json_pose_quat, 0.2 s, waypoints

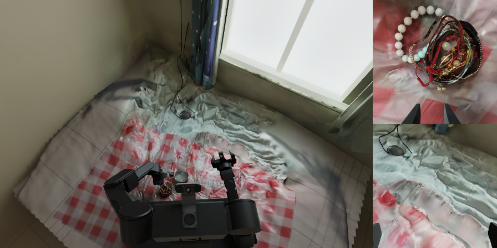R 444 -223 301, 93 2 -37, 13 -95 27, 99. L 353 180 84, -15 -7 -99, -98 -10 16, 21. Camera -163 13 1569, 56 -2 -83, -4 -100 -1
{"right": {"position": [0.444, -0.223, 0.301], "rotation": [0.074, 0.816, 0.131, 0.558], "gripper": 0.099}, "left": {"position": [0.353, 0.180, 0.084], "rotation": [0.078, 0.740, -0.667, -0.034], "gripper": 0.021}}

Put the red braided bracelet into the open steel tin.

{"left": {"position": [0.351, 0.176, 0.073], "rotation": [0.072, 0.737, -0.671, -0.041], "gripper": 0.022}}
